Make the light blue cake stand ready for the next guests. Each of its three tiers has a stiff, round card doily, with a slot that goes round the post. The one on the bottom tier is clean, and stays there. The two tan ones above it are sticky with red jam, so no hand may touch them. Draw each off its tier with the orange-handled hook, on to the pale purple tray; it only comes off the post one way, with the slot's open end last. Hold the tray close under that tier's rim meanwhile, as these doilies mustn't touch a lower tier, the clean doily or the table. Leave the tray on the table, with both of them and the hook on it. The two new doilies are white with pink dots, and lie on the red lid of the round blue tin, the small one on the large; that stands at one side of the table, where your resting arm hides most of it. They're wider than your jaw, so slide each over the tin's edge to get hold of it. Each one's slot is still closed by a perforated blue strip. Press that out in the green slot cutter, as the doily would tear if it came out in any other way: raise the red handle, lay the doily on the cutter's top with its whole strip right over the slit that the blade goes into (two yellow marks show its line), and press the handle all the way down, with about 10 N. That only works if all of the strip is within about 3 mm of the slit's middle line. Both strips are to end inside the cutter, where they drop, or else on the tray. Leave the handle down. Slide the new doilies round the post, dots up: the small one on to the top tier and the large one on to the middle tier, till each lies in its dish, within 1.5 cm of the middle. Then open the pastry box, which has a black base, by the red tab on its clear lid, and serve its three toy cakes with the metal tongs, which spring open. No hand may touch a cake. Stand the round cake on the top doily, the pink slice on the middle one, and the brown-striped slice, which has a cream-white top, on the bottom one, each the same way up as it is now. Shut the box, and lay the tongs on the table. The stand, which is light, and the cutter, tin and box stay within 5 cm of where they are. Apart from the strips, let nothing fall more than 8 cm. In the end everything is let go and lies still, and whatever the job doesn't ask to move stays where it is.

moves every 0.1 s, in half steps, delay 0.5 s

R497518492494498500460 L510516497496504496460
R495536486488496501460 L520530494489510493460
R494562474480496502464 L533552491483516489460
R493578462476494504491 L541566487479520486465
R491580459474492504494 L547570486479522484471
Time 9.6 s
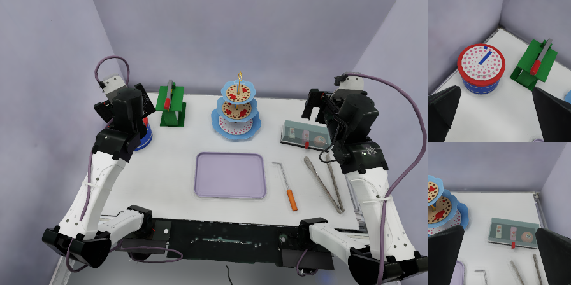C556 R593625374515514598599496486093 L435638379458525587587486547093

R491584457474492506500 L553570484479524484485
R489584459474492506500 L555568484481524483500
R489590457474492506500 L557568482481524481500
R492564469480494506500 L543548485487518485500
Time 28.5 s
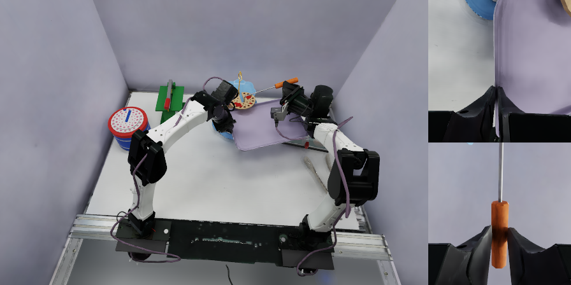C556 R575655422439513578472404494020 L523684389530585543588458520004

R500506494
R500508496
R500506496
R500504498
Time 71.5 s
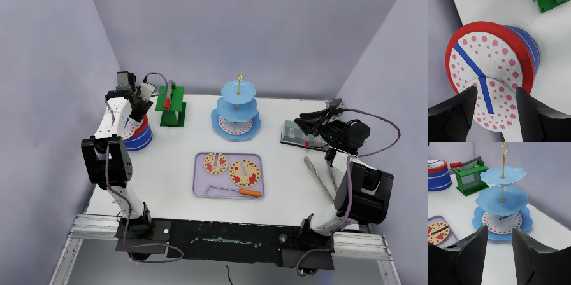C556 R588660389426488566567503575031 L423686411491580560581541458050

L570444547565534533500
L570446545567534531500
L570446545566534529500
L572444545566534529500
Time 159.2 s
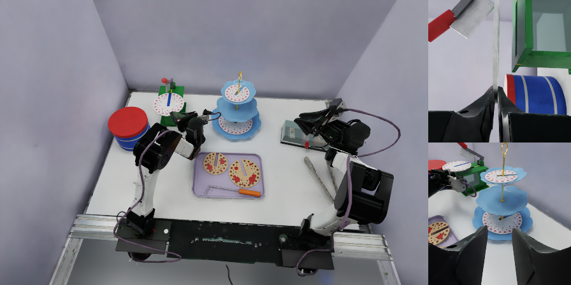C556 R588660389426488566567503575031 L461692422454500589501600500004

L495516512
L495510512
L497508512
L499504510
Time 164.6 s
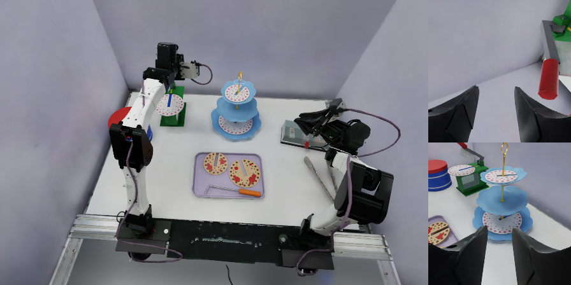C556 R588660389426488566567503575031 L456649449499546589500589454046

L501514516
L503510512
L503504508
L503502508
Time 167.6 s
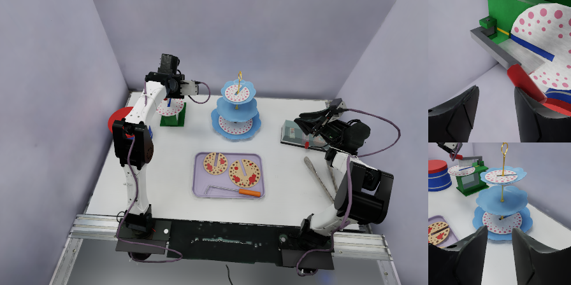C556 R588660389426488566567503575031 L456676441501575566495566425046

L504596448464498497500
L504604446462498497500
L504610444460498497500
L503616440458498497500
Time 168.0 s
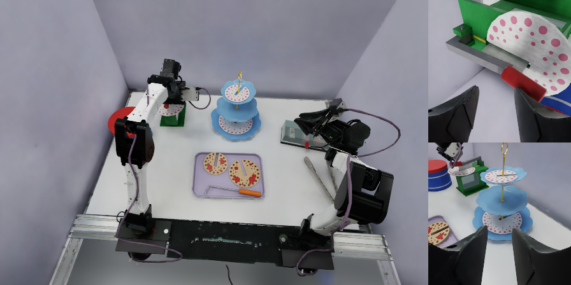C556 R588660389426488566567503575031 L456684438502580559495559420046

L505620437456498497500
L505626433454498498500
L505632431450498498500
L503632430450498498500
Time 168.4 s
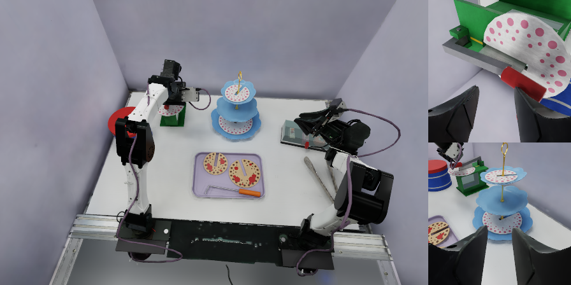C556 R588660389426488566567503575031 L456684439502580560495560420046

L503632430450498498500
L503630432450498498500
L503630430450498498500
L505630429450498498500
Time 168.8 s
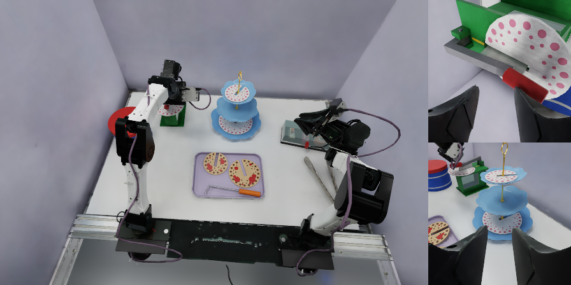C556 R588660389426488566567503575031 L456684439502580561496561421046

L505630431452498498500
L505630431452498498500
L503630432450498498500
L503630430450498498500
L503630430450498498500
L503630430450498498500
L503630430450498498500
L503630430450498498500
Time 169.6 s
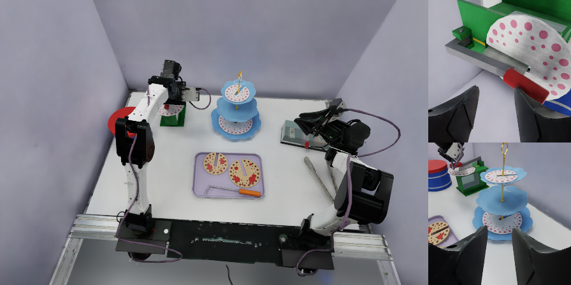C556 R588660389426488566567503575031 L456684440502579561496561421046

L500500500500500500500
hold
L500506496
L502508496
L501498492492500501495
L501488490488500501495
L501472484484500501500
L500462476482500501500
L502460474494500498500
L504464478506498498500
L506476471518496499500
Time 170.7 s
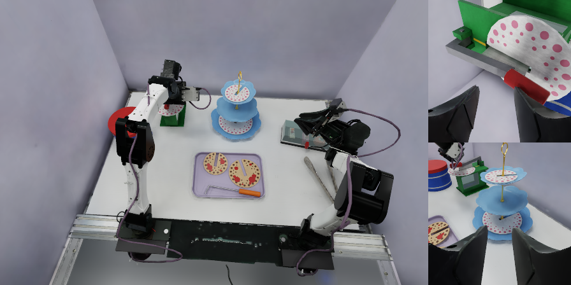C556 R588660389426488566567503575031 L456684440502579561496561421043

L508460471536494495500
L509436461554494494500
L517416461566494493500
L521416456572492492500
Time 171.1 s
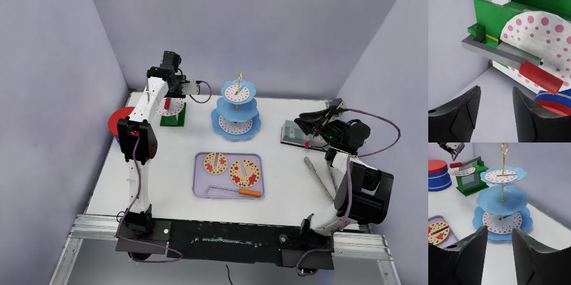C556 R588660389426488566567503575031 L457678441502580559496559420042

L519424454572492492500
L516438451570490493500
L512444447568490493500
L510442451569490491500
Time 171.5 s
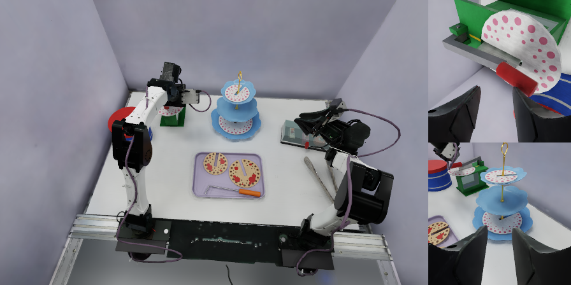C556 R588660389426488566567503575031 L457682432503575566495566425042

L509440455571490488500
L505440461575490488500
L503442466575492488500
L500450472577492488500
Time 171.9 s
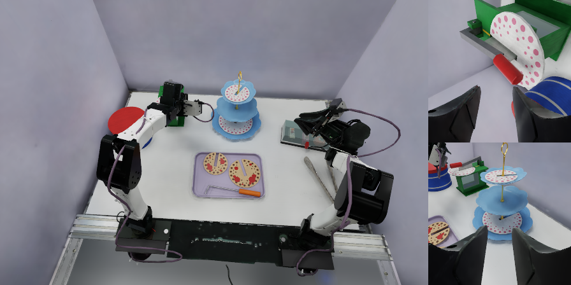C556 R588660389426488566567503575031 L460680424503559581495581441042

L496456474579492488500
L494482480571494488500
L495514482562494491500
L493500483548494492500
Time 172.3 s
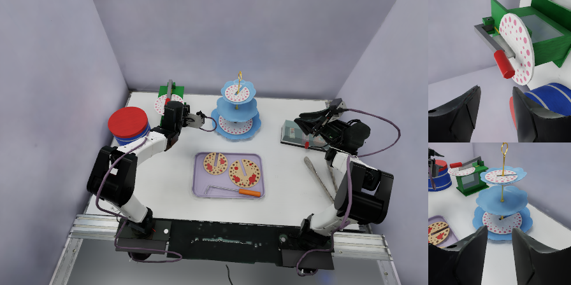C556 R588660389426488566567503575031 L463682416503537593498593463042

L495494488536496493500
L496484494526496494500
L496502498516496497500
L494524498504498500500
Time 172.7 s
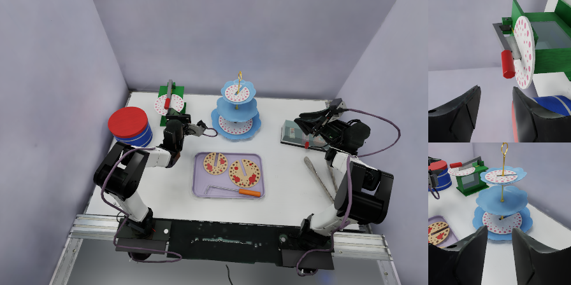C556 R588660389426488566567503575031 L463686414503512599499599488041

L494520498
L492508503504496498500
L494502506506496498500
L495502508506496498500
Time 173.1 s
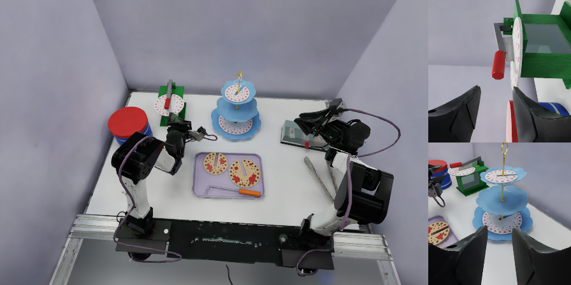C556 R588660389426488566567503575031 L463691414503500600499600500041

L495496510506496498500
L493492513506496498500
L491490513506496498500
L491494513506498498500
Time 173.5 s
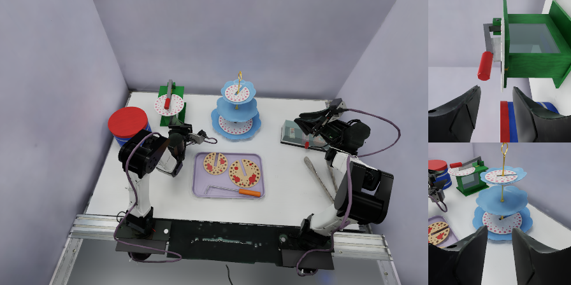C556 R588660389426488566567503575031 L463697414503502600498600498041

L493494509506498498500
L496490504506498498500
L498482504508498497500
L500478504510500495500
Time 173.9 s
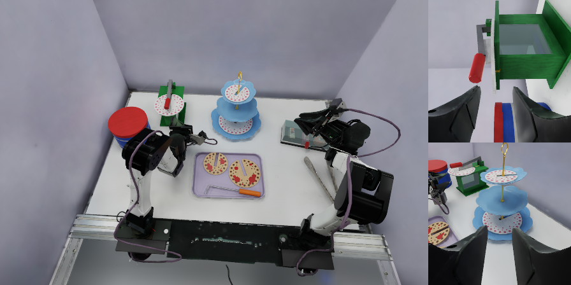C556 R588660389426488566567503575031 L463700416503504600497600497041

L498478502508500495500
L498480502508500495500
L498482500506498498500
L498484500506498498500
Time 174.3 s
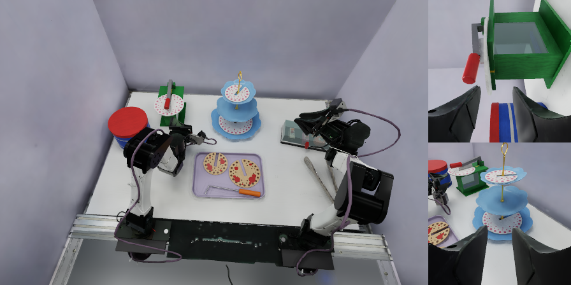C556 R588660389426488566567503575031 L463702417502505600497600495041

L498488500
L498490500
L498494500
L498496500
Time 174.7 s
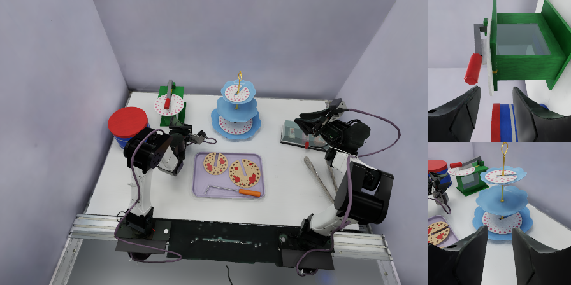C556 R588660389426488566567503575031 L463701417502503600497600497041

hold
hold
L499498512
L500500524500502500500
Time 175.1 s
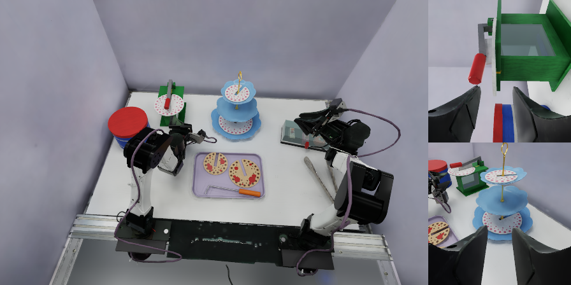C556 R588660389426488566567503575031 L463700417502501600498600499041

L500502522
L496510522
L500522520492502505500
L502526524492504505500
L503530518490504505500
L503536516488504505500
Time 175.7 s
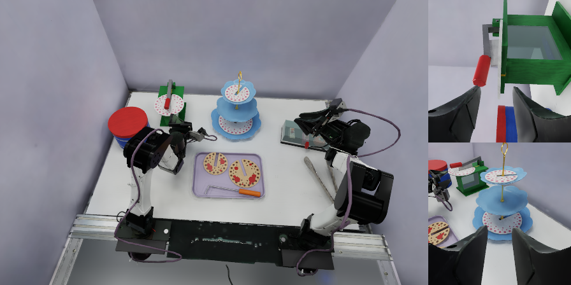C556 R588660389426488566567503575031 L462697419501498600499600502041

L503536516488504505500
L504532520488504505500
L502532522490504505500
L501534516488504505500
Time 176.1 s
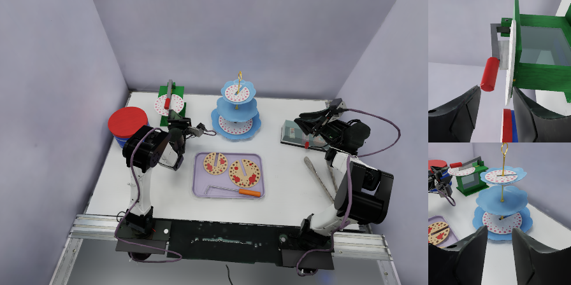C556 R588660389426488566567503575031 L461694423500495600501600505041

L505538510488504505500
L506538506488504505500
L506536504488504505500
L506536504488504505500
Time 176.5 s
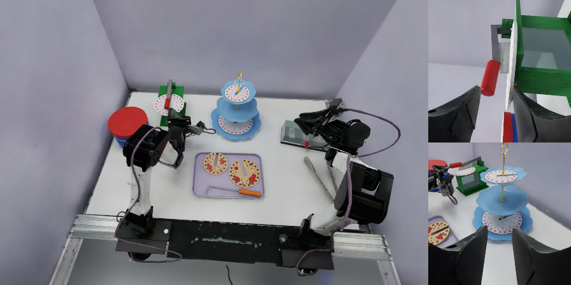C556 R588660389426488566567503575031 L461694424500494600501600506041

L506534504488504505500
L506532504490504505500
L504522502492502503500
L502510500
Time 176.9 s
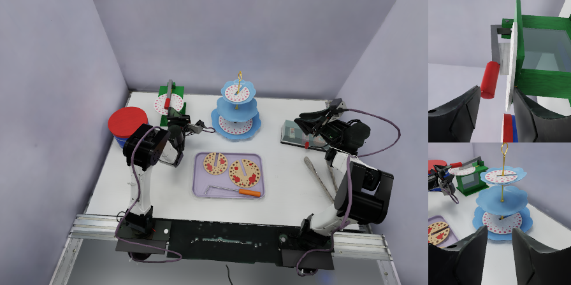C556 R588660389426488566567503575031 L460694426500494600501600506041

hold
L500496500
L500494500
L500494500
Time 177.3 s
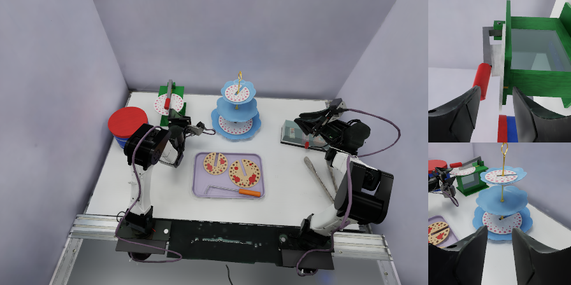C556 R588660389426488566567503575031 L461698426501498600499600502041

L500494500
L500494500
L500494500
L500494500
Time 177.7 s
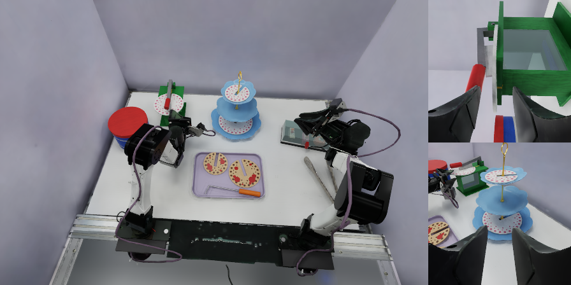C556 R588660389426488566567503575031 L461699426501500600498600500041

L500494500
L500494500
L500496500502500500465
L500496500502500500465
L498496498502500500477
L500496498
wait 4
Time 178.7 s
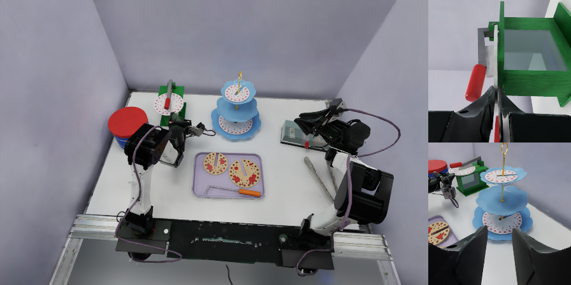C556 R588660389426488566567503575031 L461699426501500600498600500004

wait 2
L495494492
L493490485500502500500
L491488463
L490484443502500498500
L491484431
L492486428
L496492426
L498494426
L511498431498502498500
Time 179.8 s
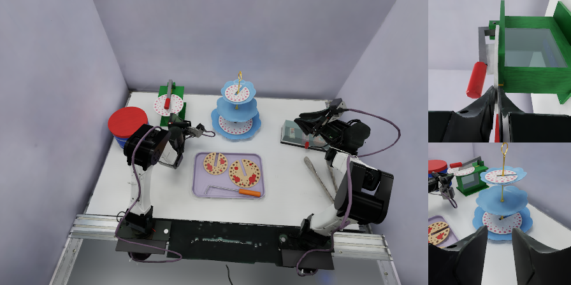C556 R588660389426488566567503575031 L461699424502500600498600500004

L521498434498506500500
L548502448494516500500
L571504460492524501500
L580508472490526501500
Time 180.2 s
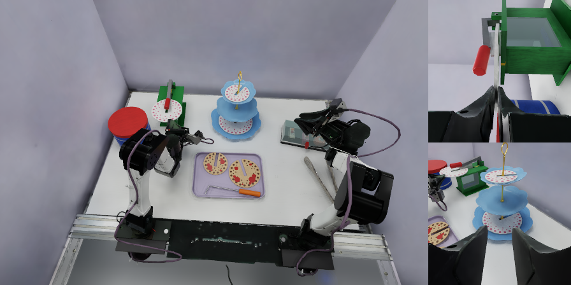C556 R588660389426488566567503575031 L460698413503501600498600499004

L586512471486530503500
L588518469484530505500
L584520469482528505500
L586514467482530503500
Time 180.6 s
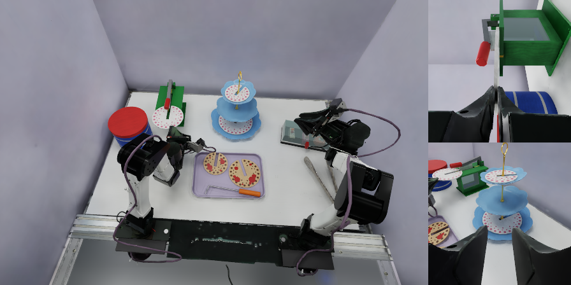C556 R588660389426488566567503575031 L465697404508502600498600499004

L586510465482528503500
L588502465484528503500
L592496465486530503500
L594490467488530503500
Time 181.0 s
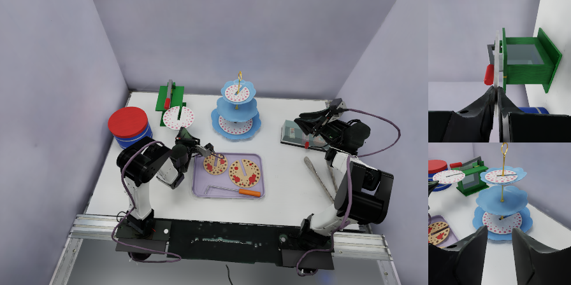C556 R588660389426488566567503575031 L479696400523503597496600497004

L592486467488530501500
L568494477490522501500
L569492483490520501500
L573490488492520499500
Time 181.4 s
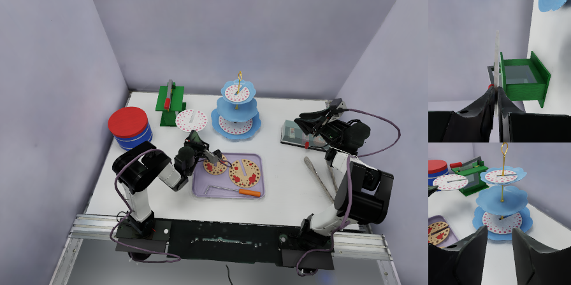C556 R588660389426488566567503575031 L490695395534507594495600494004

L569488491494520498500
L567490509496516496500
L558502530496510498500
L556514550494506500500
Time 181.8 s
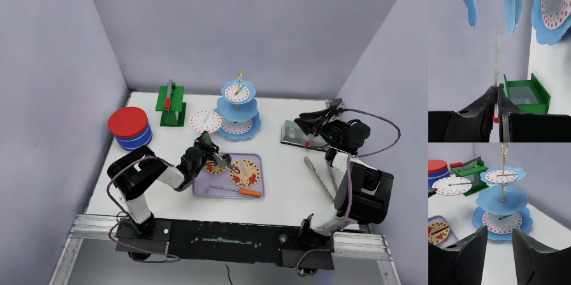C556 R588660389426488566567503575031 L502691391547508588494600494004

L553530556492504505500
L537536543490504505500
L525534538490502505500
L521532534490500505500
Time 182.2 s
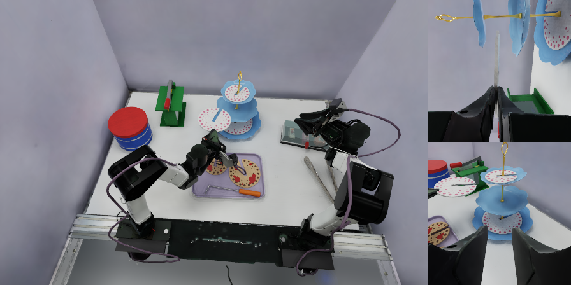C556 R588660389426488566567503575031 L511686391554506584496600495004

L521528534492500505500
L520530531492500505500
L514532521490500505500
L512532519490500505500
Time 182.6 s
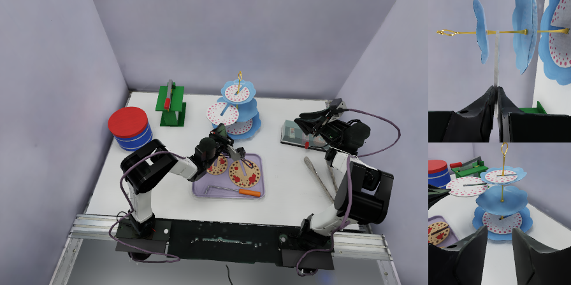C556 R588660389426488566567503575031 L518686398555505583497600496004

L511532517492500505500
L514534521492500505500
L512536521492500505500
L512530519492500503500
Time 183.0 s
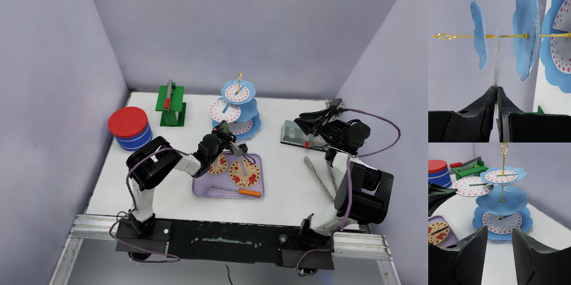C556 R588660389426488566567503575031 L521686402555504583498600496004

L507524515492500503500
L507522511494502502500
L505522508492502503500
L505526508492502503500
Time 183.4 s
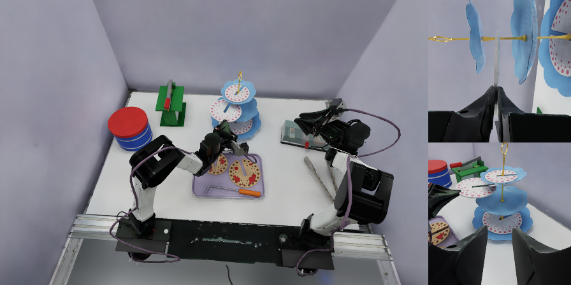C556 R588660389426488566567503575031 L522688404555505583497600496004

L504524506492500503500
L504524506492500503500
L502522506492500503500
L500518504494500502500
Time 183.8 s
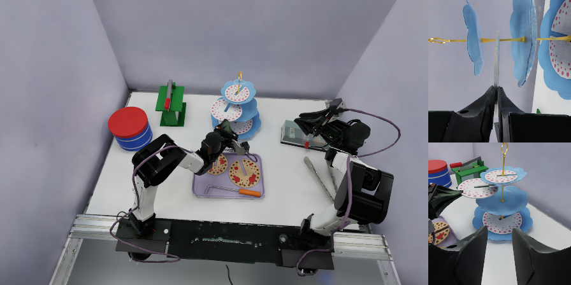C556 R588660389426488566567503575031 L523688405555505584497600496004

L500510502
L500504502
hold
hold
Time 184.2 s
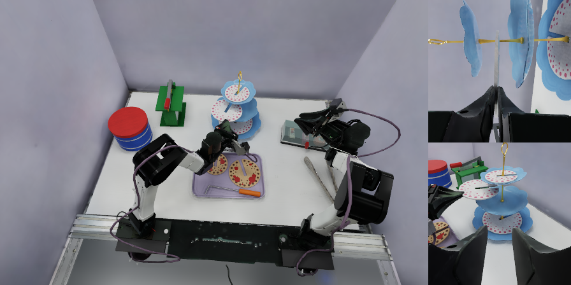C556 R588660389426488566567503575031 L523690406555506583497600495004

hold
hold
hold
L506496496502508500500
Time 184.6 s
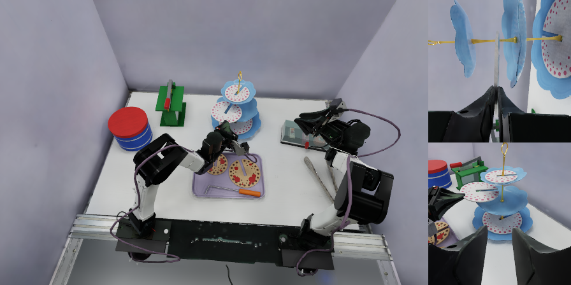C556 R588660389426488566567503575031 L523692406555509583496600492004

L509496491504514498500
L509498489504518500500
L507500487504518500500
L503504488504516502500
L499510488502512502500
L502512498500508504500
L505516508498504506500
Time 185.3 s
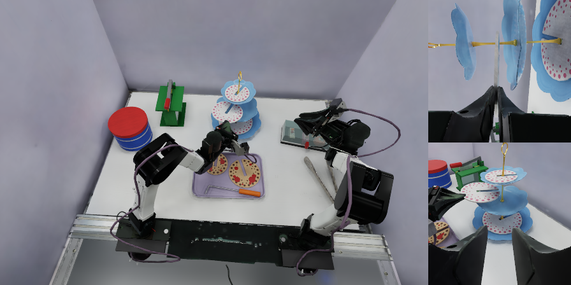C556 R588660389426488566567503575031 L524692406558509581496600492004

L509514515497502508500
L516506521496500506500
L518498525498500506500
L518498525498500506500
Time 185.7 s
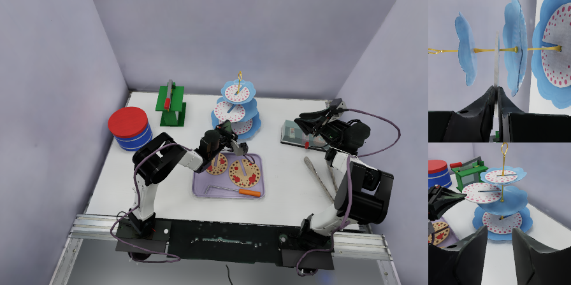C556 R588660389426488566567503575031 L525691406563508577497600493004

L516506525496502506500
L516508525495502508500
L516508525495502508500
L518508525495500508500
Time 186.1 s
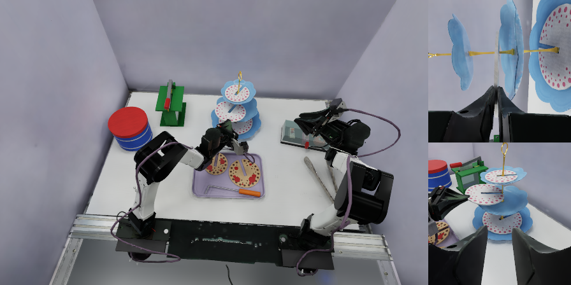C556 R588660389426488566567503575031 L527692409563510577495599491004

L518510523493500509500
L516514523493500509500
L514516523491500509500
L514514523491502509500
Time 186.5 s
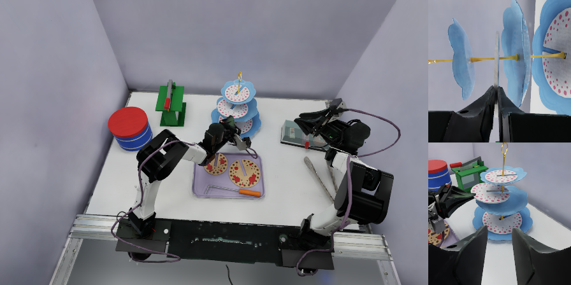C556 R588660389426488566567504575031 L530691414563511577494599490004

L509514515493502509500
L509512511492502507500
L509512509492500507500
L509510511494500506500
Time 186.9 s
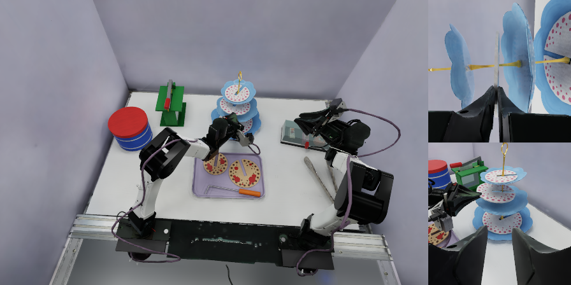C556 R588660389426488566567504575031 L533691417563514576493599488004

L509508511494500504500
L507508510
L507514510
L505518508494500504500
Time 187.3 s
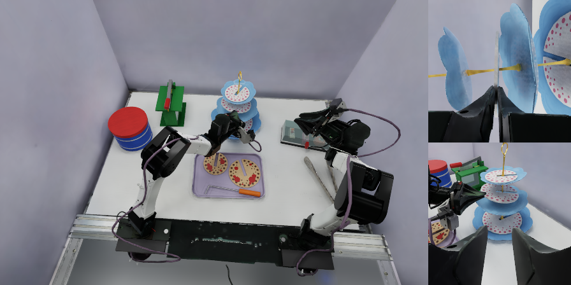C556 R588660389426488566567504575031 L534691420563518576490598485004

L502516504
L500510502
hold
hold
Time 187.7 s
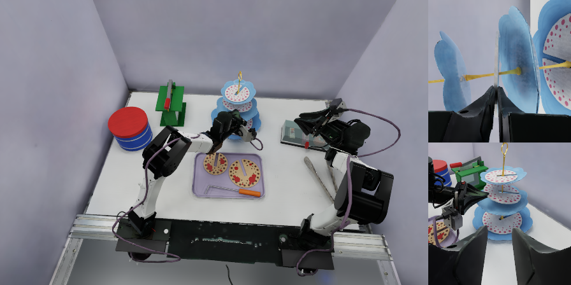C556 R588660389426488566567504575031 L536692422563520575489598483004

hold
hold
hold
hold
